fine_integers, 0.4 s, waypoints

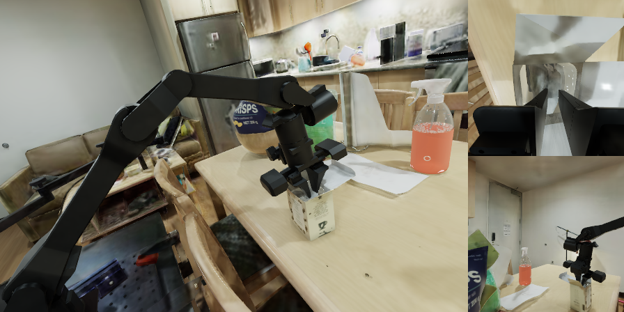R 517 -38 100, 17 -4 -98, 97 -19 18, 13. Camera 211 -376 408, 36 85 -38, 85 -46 -23
51690,-3751,9971,23188,19021,1672,1326

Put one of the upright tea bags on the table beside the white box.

51407,-3663,9803,23195,19018,1579,0
